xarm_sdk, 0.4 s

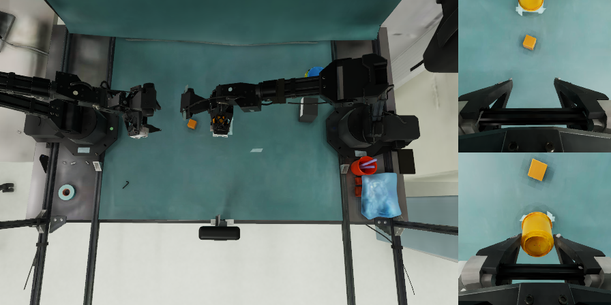R 16 6 76, 1 7 -100, 100 -3 0, 49. L 7 207 111, 1 -51 -86, -100 -3 1, 66. Camera -257 -21 941, 18 0 -98, 0 -100 0
right.set_servo_cartesian([16.2, 5.8, 76.1, 179.8, -3.9, 88.0])
right.set_gripper_position(629)
left.set_servo_cartesian([7.3, 207.2, 111.4, 179.5, -30.4, -88.2])
left.set_gripper_position(843)

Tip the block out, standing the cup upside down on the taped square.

right.set_servo_cartesian([17.2, -5.1, 67.8, 179.7, -0.6, 87.9])
right.set_gripper_position(479)
left.set_gripper_position(850)
